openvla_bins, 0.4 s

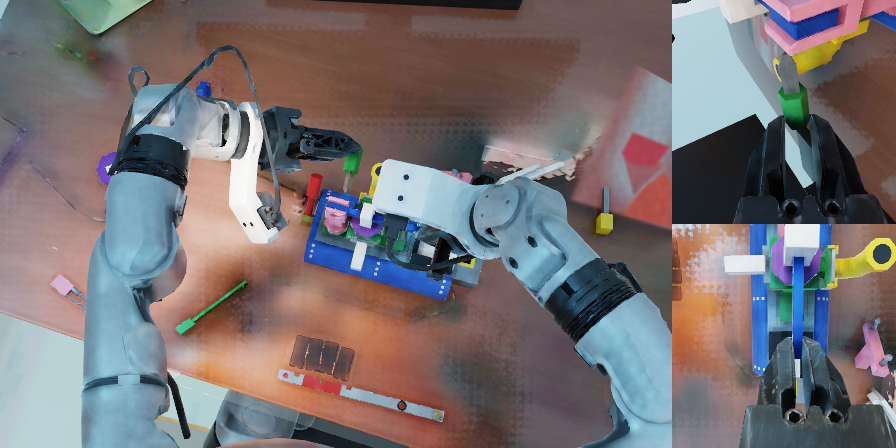R 92 7 871, -43 8 90, 27 -94 22, 6. L 11 -80 892, 89 7 46, -46 7 89, 16. Camera 961, 0 -23 -97

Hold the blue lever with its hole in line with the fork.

128 128 128 128 127 128 7 126 130 128 144 125 144 0
